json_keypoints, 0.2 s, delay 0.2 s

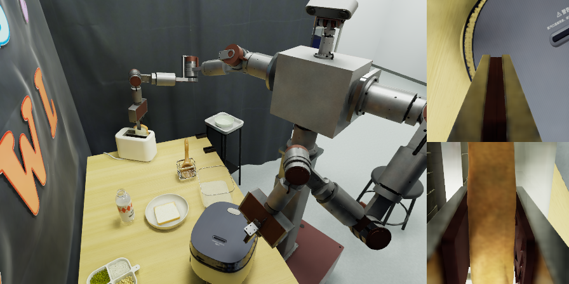R 344 -871 200, 5 -7 -100, -83 -56 0, 15. L 524 126 296, 23 -26 -94, -9 -97 24, 0. Base. Camera 950 412 1010, -57 -60 -56, -72 69 0
{"right": {"points": [337.9, -862.9, 319.8, 358.2, -861.2, 200.3, 329.1, -881.1, 200.3]}, "left": {"points": [496.5, 156.8, 408.3, 523.6, 116.3, 298.2, 525.4, 135.6, 293.3]}, "base": [0.0, 0.0, 0.000]}

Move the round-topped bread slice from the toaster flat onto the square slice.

{"right": {"points": [337.7, -863.0, 325.9, 356.4, -862.4, 206.4, 330.5, -880.0, 206.3]}, "left": {"points": [496.6, 157.0, 408.3, 523.7, 116.4, 298.1, 525.5, 135.7, 293.3]}}
